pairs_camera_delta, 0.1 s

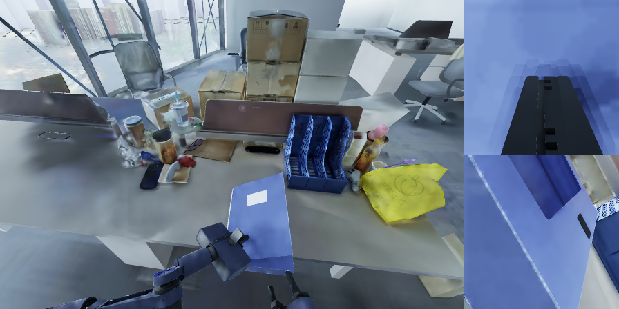R 144 387 561, -13 -52 84, 51 -76 -39, 81. L 43 278 621, 67 4 74, 62 53 -59, 0. Base. Camera 741, 0 -74 -67

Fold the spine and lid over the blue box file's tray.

R: position x=-6 y=+6 z=+7 rotation rx=+3.9 ry=+0.3 rz=-7.3 grip=+1 | L: position x=+7 y=+7 z=+6 rotation rx=-0.1 ry=+0.0 rz=+0.0 | base forward=+0 left=+0 turn_left=+0.0
